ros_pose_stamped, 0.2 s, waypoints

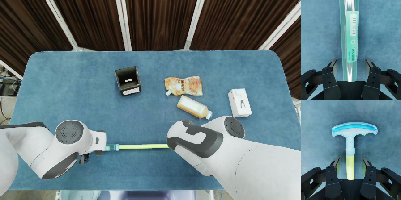R 360 -147 28, -3 26 -97, -100 -10 0, 44. L 314 272 25, -2 17 -99, -99 -11 0, 53. Camera 230 -7 838, 38 3 -93, 8 -100 0
right_pose: {position: {x: 0.3595, y: -0.1467, z: 0.0281}, orientation: {x: -0.735, y: 0.666, z: 0.096, w: 0.087}}
right_gripper: {position: 0.0441}
left_pose: {position: {x: 0.3144, y: 0.2724, z: 0.0254}, orientation: {x: -0.743, y: 0.665, z: 0.062, w: 0.056}}
left_gripper: {position: 0.0530}

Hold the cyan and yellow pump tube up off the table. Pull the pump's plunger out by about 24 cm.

right_pose: {position: {x: 0.3597, y: -0.1487, z: 0.0281}, orientation: {x: -0.737, y: 0.664, z: 0.096, w: 0.087}}
right_gripper: {position: 0.0437}
left_pose: {position: {x: 0.3127, y: 0.2750, z: 0.0299}, orientation: {x: -0.741, y: 0.666, z: 0.064, w: 0.056}}
left_gripper: {position: 0.0532}
